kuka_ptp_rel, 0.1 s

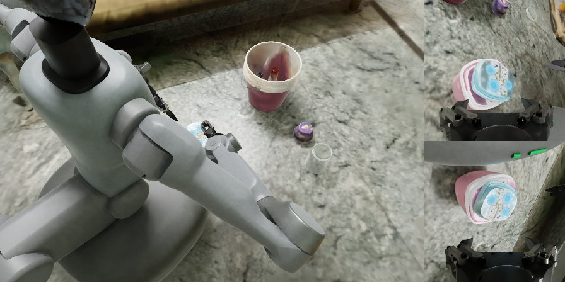R joints -26 24 -55 125 -72 -4 -29, 325 -71 263, 43 52 -74, 0 82 57, 95. L joints 40 -17 39 -115 -95 21 -3, 288 115 234, 21 -64 -74, -28 -76 58, 95. Camera -167 -532 1332, 37 36 -86, 69 -73 0

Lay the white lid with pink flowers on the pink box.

R: PTP_REL {A1 0.00, A2 -0.04, A3 0.06, A4 0.03, A5 0.04, A6 0.05, A7 -0.04}
R: GRIP(96.5)
L: PTP_REL {A1 0.13, A2 0.07, A3 -0.09, A4 -0.03, A5 0.04, A6 -0.05, A7 0.08}
L: GRIP(96.6)
